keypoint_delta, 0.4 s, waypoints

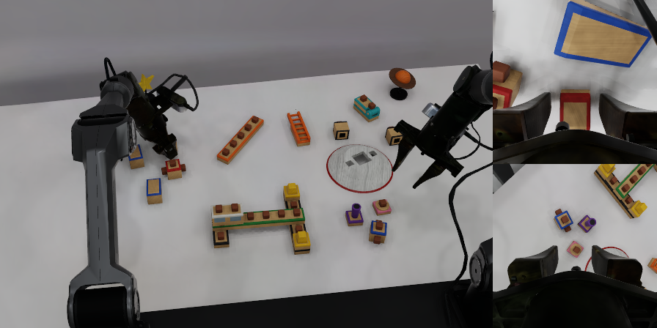R 313 898 808, -39 92 -9, -74 -25 63, 44. L -190 1027 1011, 28 94 18, -59 2 81, 53. Camera 1047, 0 73 68, 100 0 0

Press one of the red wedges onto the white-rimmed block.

R500500500503501497496499503 L504502500496498509501501502
